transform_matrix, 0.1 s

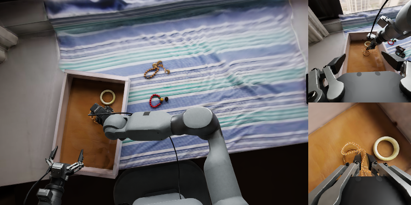R 448 223 30, 32 30 -90, 65 -76 -3, 18. L 298 326 243, 77 -23 -59, -27 -96 1, 100. Camera 337 -35 1328, 8 -1 -100, -15 -99 0
right matrix: 0.694 0.647 0.316 0.448 0.572 -0.762 0.304 0.223 0.438 -0.030 -0.899 0.030; gripper: 0.018
left matrix: 0.570 -0.275 0.775 0.298 -0.155 -0.962 -0.227 0.326 0.807 0.009 -0.590 0.243; gripper: 0.100

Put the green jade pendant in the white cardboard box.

right matrix: 0.695 0.644 0.319 0.449 0.570 -0.764 0.300 0.221 0.437 -0.027 -0.899 0.029
